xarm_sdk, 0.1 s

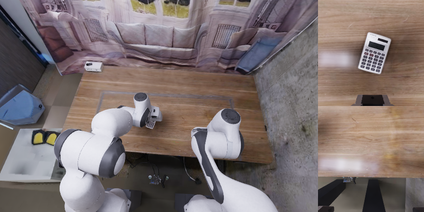R 329 -244 322, 0 0 -100, 0 -100 0, 78. L 482 99 124, -8 -8 -99, 0 -100 8, 0. Camera 67 -2 1149, 46 3 -89, 7 -100 0
right.set_servo_cartesian([328.9, -244.3, 322.4, -179.9, 0.0, -0.1])
right.set_gripper_position(845)
left.set_servo_cartesian([482.1, 99.0, 123.5, 175.3, 4.4, -0.4])
left.set_gripper_position(0)

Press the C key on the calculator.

left.set_servo_cartesian([495.9, 85.4, 96.7, 174.6, 4.7, 0.2])
